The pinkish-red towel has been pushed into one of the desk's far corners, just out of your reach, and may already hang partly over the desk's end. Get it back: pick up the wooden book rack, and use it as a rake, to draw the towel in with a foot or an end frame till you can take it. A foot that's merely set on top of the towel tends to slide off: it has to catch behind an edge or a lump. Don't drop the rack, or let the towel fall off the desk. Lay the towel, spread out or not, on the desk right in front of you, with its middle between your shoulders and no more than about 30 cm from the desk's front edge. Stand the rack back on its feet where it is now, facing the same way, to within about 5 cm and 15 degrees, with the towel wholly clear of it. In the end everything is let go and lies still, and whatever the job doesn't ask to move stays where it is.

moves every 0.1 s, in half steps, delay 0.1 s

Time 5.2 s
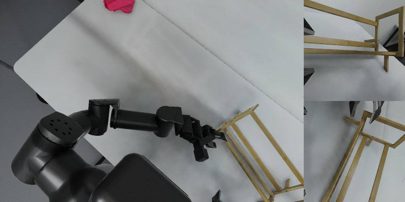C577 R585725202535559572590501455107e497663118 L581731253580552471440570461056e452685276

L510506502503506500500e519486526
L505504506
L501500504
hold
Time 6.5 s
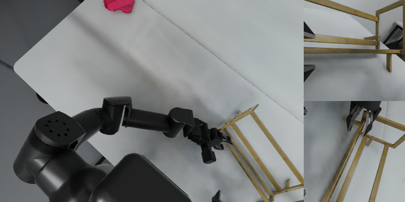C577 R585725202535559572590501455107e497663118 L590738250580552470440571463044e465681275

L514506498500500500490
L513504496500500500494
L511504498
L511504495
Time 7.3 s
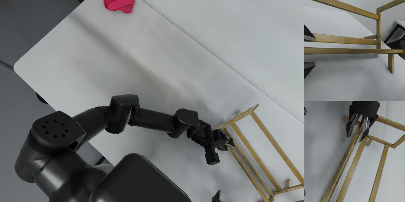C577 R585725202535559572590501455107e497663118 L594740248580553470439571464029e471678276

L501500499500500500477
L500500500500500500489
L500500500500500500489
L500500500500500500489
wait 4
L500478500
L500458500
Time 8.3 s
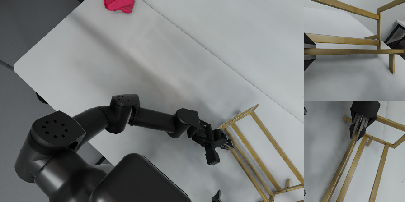C577 R585725202535559572590501455107e497663118 L594740249579553470439571464011e471678277

L500426500
L503398500499498496490
L487392515497490494490
L465400530499482496490
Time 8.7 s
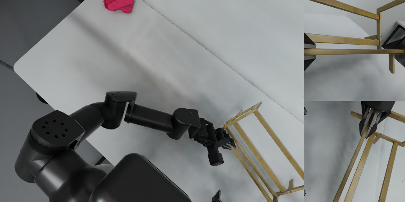C577 R585725202535559572590501455107e497663118 L592727249579554472439570462011e465678281

L449438540500476500490e437506526
L447462539499476499490e442508517
L445476538499478499490
L445478538499476499490
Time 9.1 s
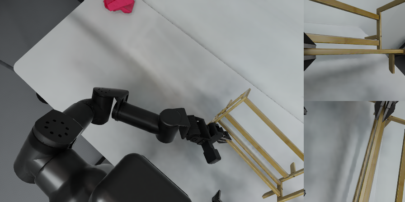C577 R585725202535559572590501455107e497663118 L582717258582556485445568452011e454680284

L446478542500474500490
L448480541500476500490
L446480542500476497490
L445480544500474497490
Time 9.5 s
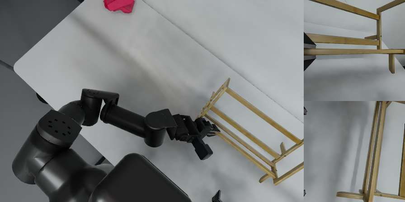C577 R585725202535559572590501455107e497663118 L570715266582557500453567443011e443682284

L445482544500474500490
L446482542500476500490
L448480544501476499490
L446480545501474499490
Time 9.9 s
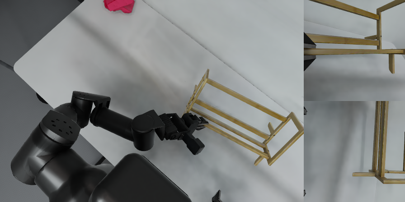C577 R585725202535559572590501455107e497663118 L558714275579559514462566435011e435683282

L446480545501474499490
L446480545501474499490
L448480547501474499490
L448480547501474499490
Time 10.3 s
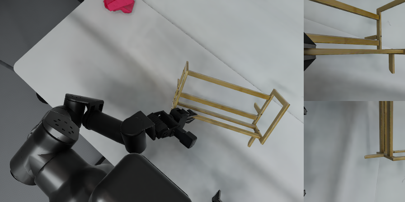C577 R585725202535559572590501455107e497663118 L546712283574561528474565429011e428683279

L446480548501474499490
L446480548501474499490e471506472
L446480551503474500490e474506470
L445484549500474500490
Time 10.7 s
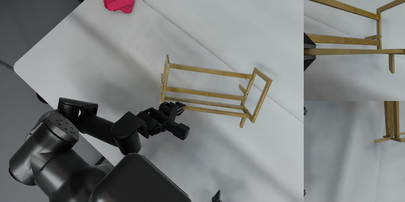C577 R585725202535559572590501455107e497663118 L534710293567562542486565425011e423684276

L448484549500476500490
L469484534503484497490
L469484537504484499490e489506474
L458482545503478500490e491508470
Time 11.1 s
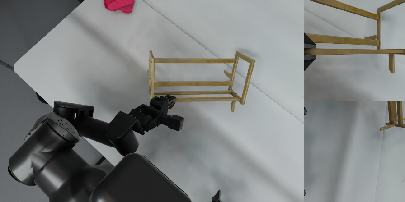C577 R585725202535559572590501455107e497663118 L525709300559563550496564423011e419684272

L449484557501474501490
L469488534501484499490
L471482539503484497490e494504479
L457482551503478500490e496506476
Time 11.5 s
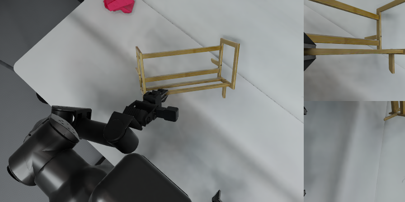C577 R585725202535559572590501455107e497663118 L517708308551565557506564423011e418685269

L447484561503474500490
L468488539503484500490
L469486540503484500490
L459482553503480500490e506506486
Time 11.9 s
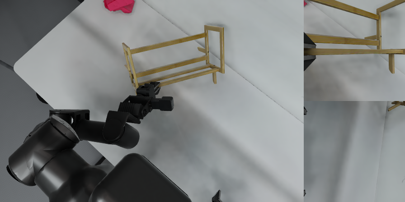C577 R585725202535559572590501455107e497663118 L508707316541566563515563424012e418686266

L449478568506474500490e511508476
L466488543503482500490
L469492540501484501490
L460486554503478500490e516506491
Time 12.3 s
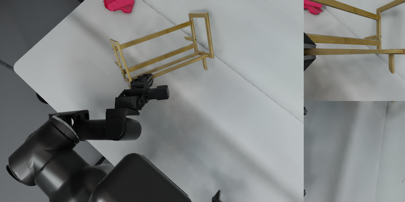C577 R585725202535559572590501455107e497663118 L500706324532566567524563426012e419687264

L450478569506474500490e520508489
L468484544504484502490
L469488543503484503490
L460484557504480502490e526508489
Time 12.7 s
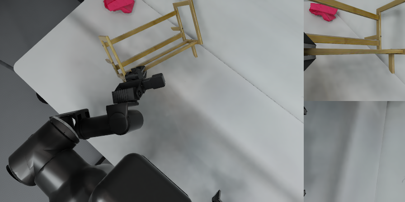C577 R585725202535559572590501455107e497663118 L492705334521568570533563430012e422688262

L451478571506474500490e532510484
L465486544503482500490
L470488544501484501490
L464482558503480503490e540508493
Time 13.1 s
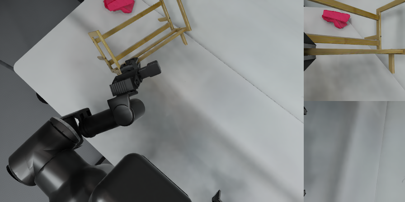C577 R585725202535559572590501455107e497663118 L485704343511568572541563434012e427689261

L453478572506476503490e550510489
L469486546503484500490
L470488544503484500490
L464484558504480502490
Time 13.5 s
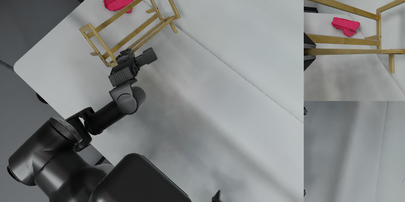C577 R585725202535559572590501455107e497663118 L479703352502568573547564439012e433690261

L454480571506476503490e543496525
L470480547504484502490e534498512
L472484546503486500490
L466484560503482503490
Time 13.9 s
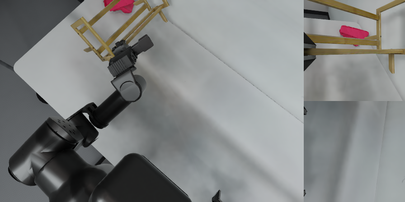C577 R585725202535559572590501455107e497663118 L473702362493568573553565445012e439689266

L455478572504478504490
L470478550506484503490
L472480549504484502490e530490526
L464482558503482503490e537484534
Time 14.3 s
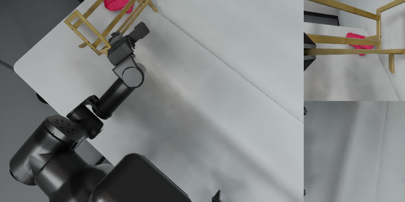C577 R585725202535559572590501455107e497663118 L467702372483568572558566452012e443687273

L457478571504478502490
L473480547504486502490
L475480546504486502490
L463482560503480503490
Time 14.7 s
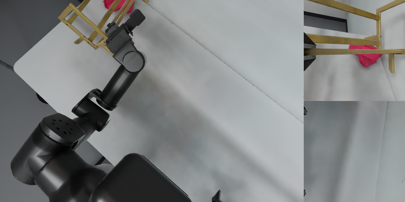C577 R585725202535559572590501455107e497663118 L461701382475568569562566458012e449683279

L457478565503478503490
L472476549504486502490
L478478540504488502490
L476482539503488503490
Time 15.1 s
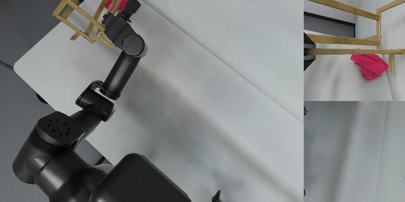C577 R585725202535559572590501455107e497663118 L455700392466568565566567465012e454678287

L476480536503490503490
L482482531503492503490
L484484526503492503490
L488484522504494502490
